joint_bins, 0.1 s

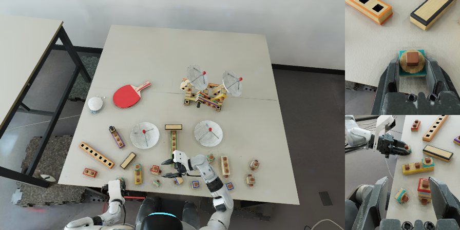R joints -48 -32 29 3 36 37 67, 264 28 155, -15 93 -34, 98 9 -20, 51. L joints -6 79 -75 -21 -67 -38 48, 223 250 11, 84 17 -52, 20 -98 0, 31. Camera 65 -12 1050, 47 2 -88, 6 -100 1

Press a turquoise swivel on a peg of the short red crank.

128 128 128 128 128 128 128 157 127 138 129 115 128 130 132 0
